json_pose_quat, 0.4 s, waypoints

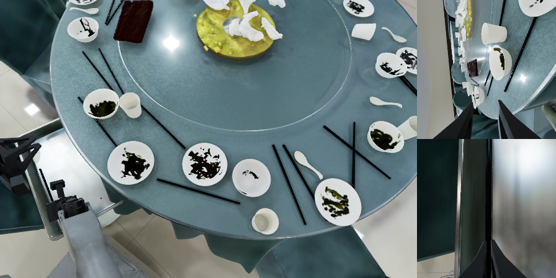R 217 312 -246, -28 66 -70, 75 -31 -59, 5. L 378 259 165, 93 0 -36, -36 -6 -93, 26. Camera 421 -213 737, 36 19 -91, 57 -82 5
{"right": {"position": [0.217, 0.312, -0.246], "rotation": [0.386, -0.808, -0.444, -0.042], "gripper": 0.005}, "left": {"position": [0.378, 0.259, 0.165], "rotation": [0.388, -0.598, 0.567, -0.413], "gripper": 0.026}}

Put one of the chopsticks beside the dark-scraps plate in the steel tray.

{"right": {"position": [0.221, 0.306, -0.291], "rotation": [0.381, -0.809, -0.446, -0.041], "gripper": 0.000}, "left": {"rotation": [0.387, -0.599, 0.567, -0.412], "gripper": 0.027}}
